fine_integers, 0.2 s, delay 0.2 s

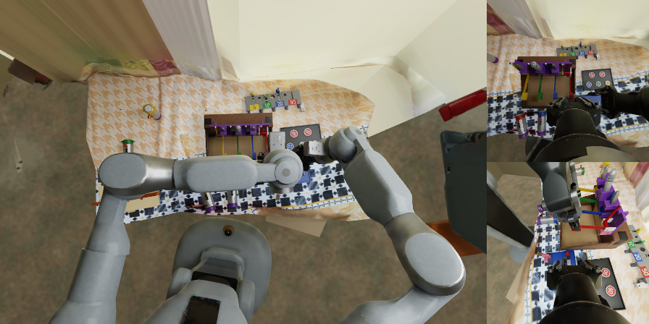R 497 -177 73, -15 44 -89, 98 19 -7, 31. L 503 -105 148, 25 5 -97, 21 -98 0, 14. Camera 364 -40 1082, 10 2 -99, 18 -98 0
49717,-17717,7337,-17475,-20760,-3444,3060,50302,-10529,14809,-30755,-3254,-3922,1353

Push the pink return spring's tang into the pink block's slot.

41932,-20402,4772,-17859,-21633,-3258,3218,50302,-10529,14809,-30755,-3253,-3922,914
